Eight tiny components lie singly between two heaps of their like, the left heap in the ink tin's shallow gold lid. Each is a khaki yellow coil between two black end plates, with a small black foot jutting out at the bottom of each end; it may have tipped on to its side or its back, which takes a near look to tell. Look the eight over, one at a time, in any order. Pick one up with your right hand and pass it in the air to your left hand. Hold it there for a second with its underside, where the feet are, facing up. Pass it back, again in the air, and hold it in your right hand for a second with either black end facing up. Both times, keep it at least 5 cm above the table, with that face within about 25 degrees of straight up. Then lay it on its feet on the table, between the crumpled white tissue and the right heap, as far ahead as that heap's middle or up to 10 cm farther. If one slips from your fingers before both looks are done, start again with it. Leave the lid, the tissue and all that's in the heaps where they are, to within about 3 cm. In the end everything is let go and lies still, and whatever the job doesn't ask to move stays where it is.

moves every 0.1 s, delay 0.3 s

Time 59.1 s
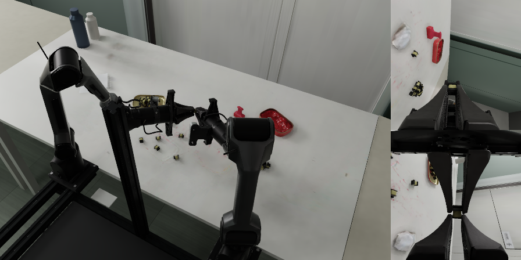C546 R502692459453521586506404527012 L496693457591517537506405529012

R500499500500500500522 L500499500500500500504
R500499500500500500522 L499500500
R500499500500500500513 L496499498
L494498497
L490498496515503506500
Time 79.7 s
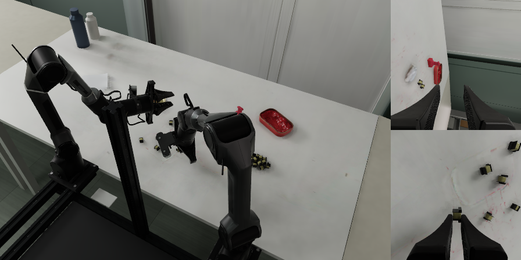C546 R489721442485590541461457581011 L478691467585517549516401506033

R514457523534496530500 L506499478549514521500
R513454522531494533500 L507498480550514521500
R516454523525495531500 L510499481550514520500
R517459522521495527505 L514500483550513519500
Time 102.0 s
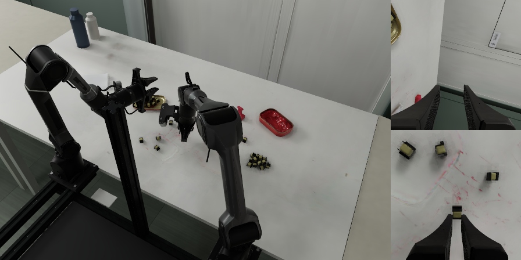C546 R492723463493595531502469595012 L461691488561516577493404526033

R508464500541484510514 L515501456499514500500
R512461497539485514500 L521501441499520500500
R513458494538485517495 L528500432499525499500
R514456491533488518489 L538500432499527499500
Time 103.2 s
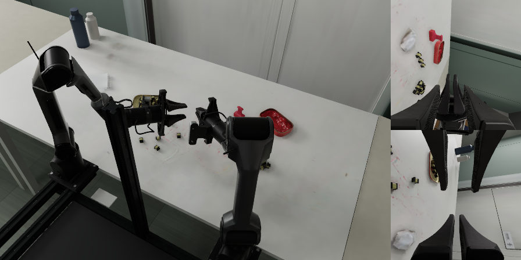C546 R502693461454522586504404527007 L492693456591517537506404529033

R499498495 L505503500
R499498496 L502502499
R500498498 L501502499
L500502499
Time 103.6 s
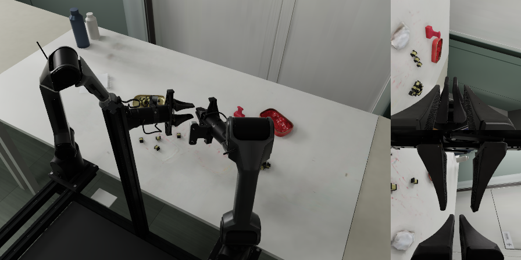C546 R502693460454522586505404527007 L496693457592516536505404529033

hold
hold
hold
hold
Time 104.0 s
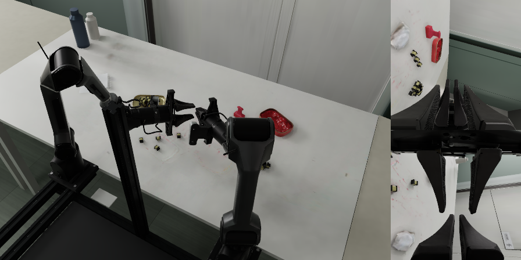C546 R502692460453521586506404527007 L496693456592516536506404529033

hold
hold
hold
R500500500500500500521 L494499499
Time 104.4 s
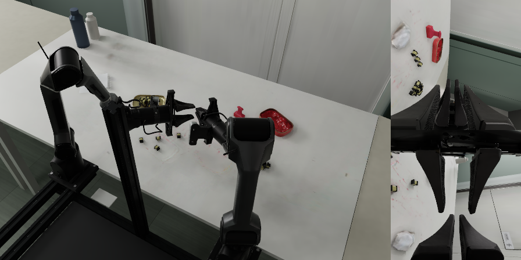C546 R502692460453521586506404527007 L496693456592517536506405529033

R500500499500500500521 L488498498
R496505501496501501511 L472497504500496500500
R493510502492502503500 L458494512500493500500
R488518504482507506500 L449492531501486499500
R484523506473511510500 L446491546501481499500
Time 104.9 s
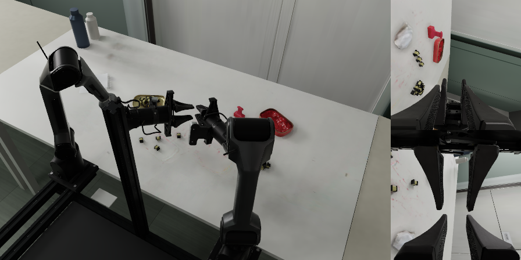C546 R502692460453521586506404527027 L493694456591518537507405530033

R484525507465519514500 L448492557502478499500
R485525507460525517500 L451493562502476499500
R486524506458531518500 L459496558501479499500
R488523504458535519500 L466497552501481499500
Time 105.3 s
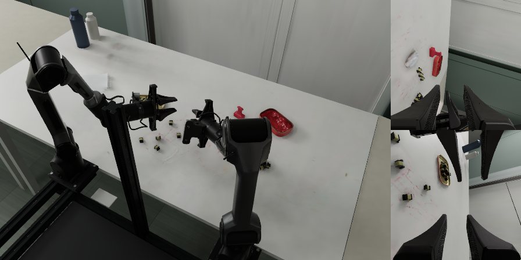C546 R497700460459540582517415550028 L476692469582518554501405530033

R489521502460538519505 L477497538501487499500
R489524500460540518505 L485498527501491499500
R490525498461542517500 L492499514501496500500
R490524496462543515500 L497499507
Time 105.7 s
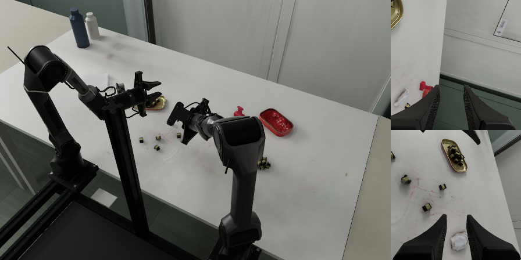C546 R494708462477569569554450568030 L463691486568517572494404528033

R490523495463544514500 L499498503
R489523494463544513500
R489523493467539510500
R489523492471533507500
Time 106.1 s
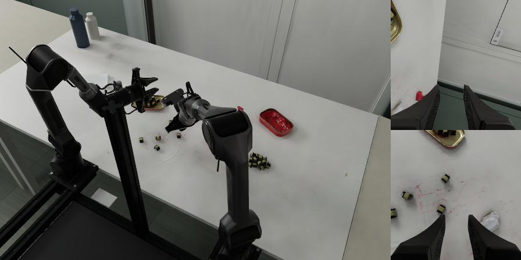C546 R492716462492590544588486545032 L462691489565517574493404528033

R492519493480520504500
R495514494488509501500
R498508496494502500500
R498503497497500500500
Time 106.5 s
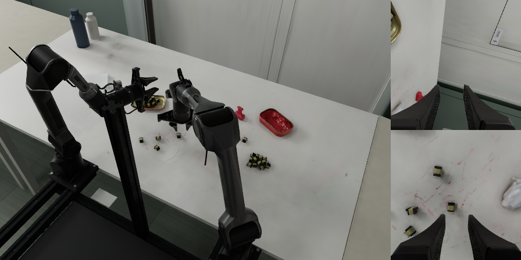C546 R489723459496599516600503508032 L461691489565517574493404528033

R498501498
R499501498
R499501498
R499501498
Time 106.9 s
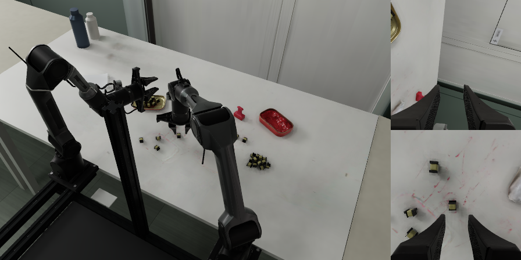C546 R489724459496599513600503506032 L461691489565517574493404527033

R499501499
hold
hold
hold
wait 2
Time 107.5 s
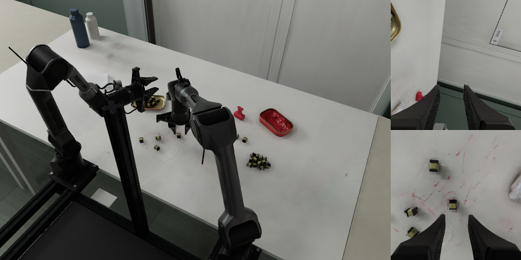C546 R489725458496599512600503505032 L461691489565517574493404528033

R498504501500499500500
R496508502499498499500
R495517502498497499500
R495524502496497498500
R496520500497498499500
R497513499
